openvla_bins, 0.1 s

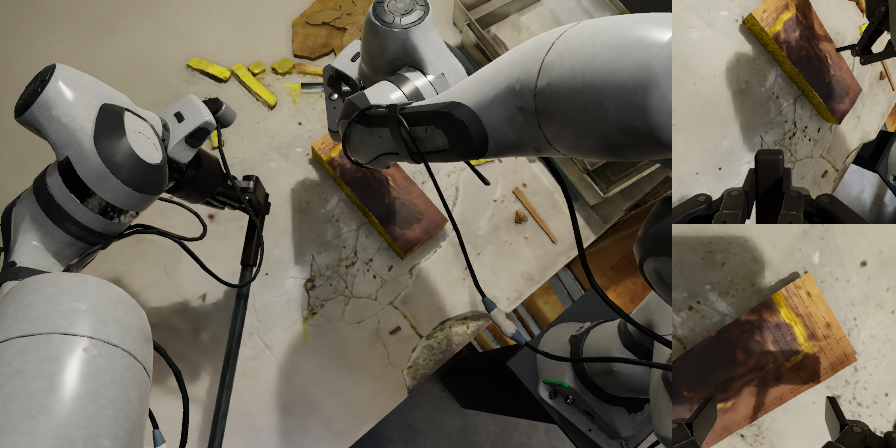R 71 -152 932, -2 30 95, -9 -95 30, 90. L -125 -26 786, 52 31 79, 84 -4 -54, 25. Camera 943, 0 -31 -95

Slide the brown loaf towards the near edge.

123 126 129 128 129 130 255 126 128 126 127 131 125 1
